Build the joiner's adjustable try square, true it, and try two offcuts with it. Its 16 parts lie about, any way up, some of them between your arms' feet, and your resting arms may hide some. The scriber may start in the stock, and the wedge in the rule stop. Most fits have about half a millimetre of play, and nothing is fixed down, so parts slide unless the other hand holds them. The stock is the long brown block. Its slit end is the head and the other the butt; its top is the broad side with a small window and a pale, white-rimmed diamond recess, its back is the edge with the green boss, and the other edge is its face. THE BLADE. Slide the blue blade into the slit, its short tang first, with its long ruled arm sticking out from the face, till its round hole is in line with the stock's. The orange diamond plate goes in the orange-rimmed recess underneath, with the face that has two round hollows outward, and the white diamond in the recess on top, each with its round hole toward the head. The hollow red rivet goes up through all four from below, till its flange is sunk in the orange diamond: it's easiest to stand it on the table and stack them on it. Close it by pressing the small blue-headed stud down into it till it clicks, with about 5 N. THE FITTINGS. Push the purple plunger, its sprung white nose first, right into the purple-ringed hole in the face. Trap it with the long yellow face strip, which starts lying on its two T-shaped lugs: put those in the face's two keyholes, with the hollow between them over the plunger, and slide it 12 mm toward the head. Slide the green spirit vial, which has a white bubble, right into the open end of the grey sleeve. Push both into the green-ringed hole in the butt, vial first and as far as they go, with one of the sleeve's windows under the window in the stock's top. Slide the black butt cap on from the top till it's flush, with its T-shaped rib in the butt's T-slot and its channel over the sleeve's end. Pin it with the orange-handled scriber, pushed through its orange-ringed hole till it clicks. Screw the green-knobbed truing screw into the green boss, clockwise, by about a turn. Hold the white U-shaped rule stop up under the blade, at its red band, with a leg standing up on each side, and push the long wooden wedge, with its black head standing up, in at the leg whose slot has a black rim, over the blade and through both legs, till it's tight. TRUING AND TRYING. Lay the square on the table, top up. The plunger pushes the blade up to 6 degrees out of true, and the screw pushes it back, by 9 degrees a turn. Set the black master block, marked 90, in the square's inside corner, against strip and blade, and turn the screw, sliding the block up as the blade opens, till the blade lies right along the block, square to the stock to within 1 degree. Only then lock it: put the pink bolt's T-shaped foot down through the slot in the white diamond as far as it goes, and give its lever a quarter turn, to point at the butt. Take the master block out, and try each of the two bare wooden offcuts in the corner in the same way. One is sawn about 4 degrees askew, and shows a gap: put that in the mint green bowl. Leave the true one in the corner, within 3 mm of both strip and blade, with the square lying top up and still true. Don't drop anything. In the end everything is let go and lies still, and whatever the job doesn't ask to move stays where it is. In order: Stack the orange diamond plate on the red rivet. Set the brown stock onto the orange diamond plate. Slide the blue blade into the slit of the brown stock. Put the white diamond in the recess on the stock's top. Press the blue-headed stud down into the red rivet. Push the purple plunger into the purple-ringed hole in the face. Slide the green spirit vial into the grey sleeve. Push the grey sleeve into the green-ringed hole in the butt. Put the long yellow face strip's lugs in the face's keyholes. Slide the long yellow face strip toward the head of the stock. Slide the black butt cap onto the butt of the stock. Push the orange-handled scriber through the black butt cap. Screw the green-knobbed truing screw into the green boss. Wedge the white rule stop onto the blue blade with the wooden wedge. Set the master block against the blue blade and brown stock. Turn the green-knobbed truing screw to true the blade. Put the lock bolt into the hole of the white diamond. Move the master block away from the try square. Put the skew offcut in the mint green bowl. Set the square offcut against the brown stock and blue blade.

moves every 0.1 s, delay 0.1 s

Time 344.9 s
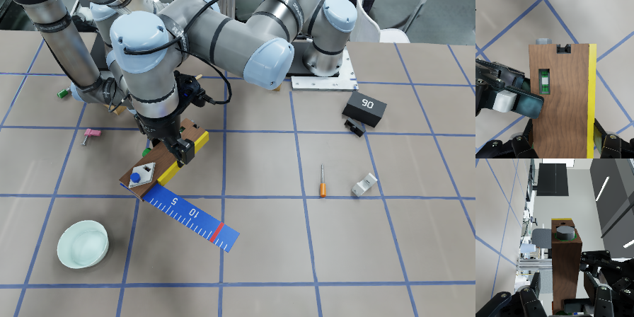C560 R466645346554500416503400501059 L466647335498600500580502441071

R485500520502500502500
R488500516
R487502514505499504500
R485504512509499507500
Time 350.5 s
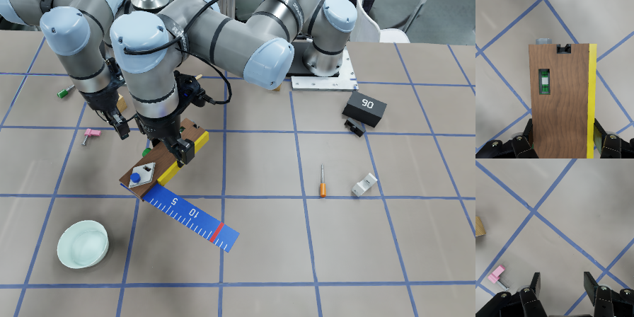C560 R426665367500600500565500424059 L466647335498600500580502441071

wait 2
L500504503500499500490
L498514511500495499490
L497530523500490499490
L496548538500484499490
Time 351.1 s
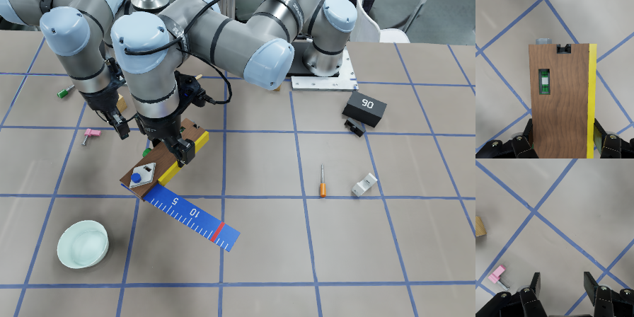C560 R426665367500600500565500424059 L466649336498600499582501442071

L496564555500478499490
L500577570500473499490
L505586584501470499490
L511589595501468498490
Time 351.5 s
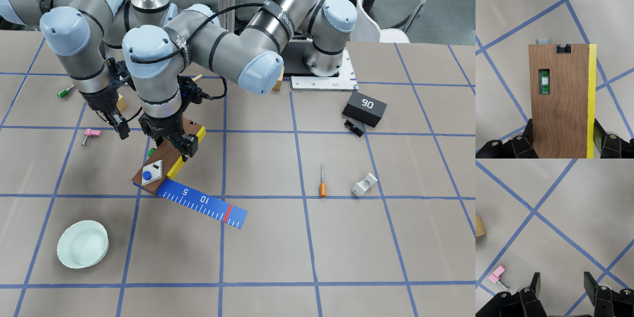C560 R426665367500600500565500424059 L465662347499600499590501456071

L511569576501475499490
L516566579500475498490
L521561579500476498490
L525559580500476498490
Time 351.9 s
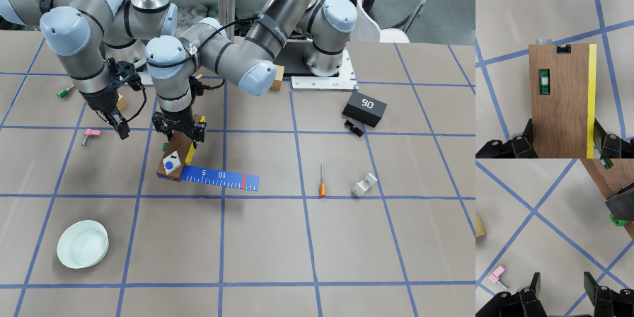C560 R426665367500600500565500424059 L468681367500600500598500478071

L525552575500478499490
L522540560500483499490
L515526541500489499490
L509515524500493500490
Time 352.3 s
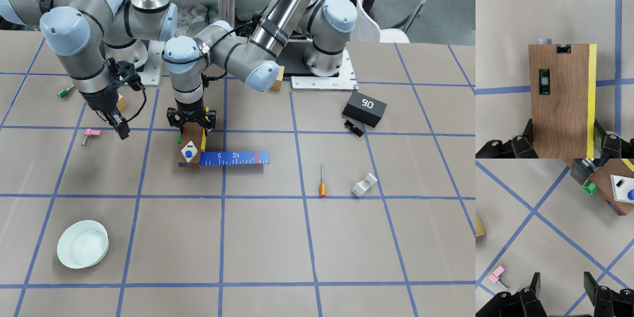C560 R426665367500600500565500424059 L474694386501600500600499498071

L505508513500497500490
L502504506
L501502504
L500502502
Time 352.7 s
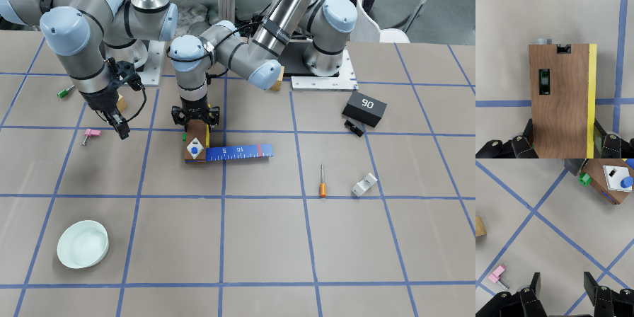C560 R426665367500600500565500424059 L476696388501600500600499501071

L500501502
hold
hold
hold
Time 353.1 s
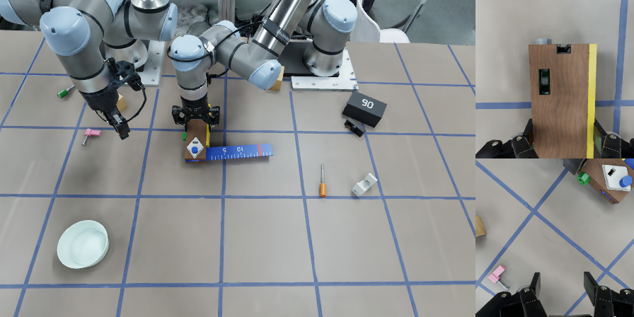C560 R426665367500600500565500424059 L476696389501600500600499501071

hold
L500501499
L500502499
L500503499
L500504499
L500505500
L500505500
L501505500
L501505500
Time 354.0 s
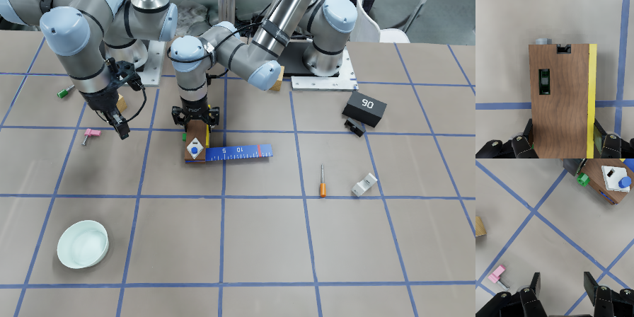C560 R426665367500600500565500424059 L475697389501600499600499500071

L501505500
L501505500
L501505500
L501505500
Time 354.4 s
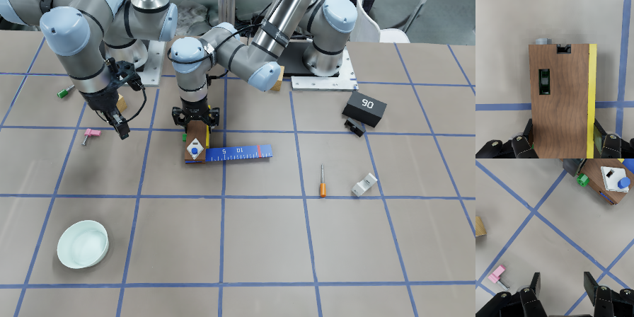C560 R426665367500600500565500424059 L476698389501600499600499500071

L501505500
L501506500
L501506500
L501505500
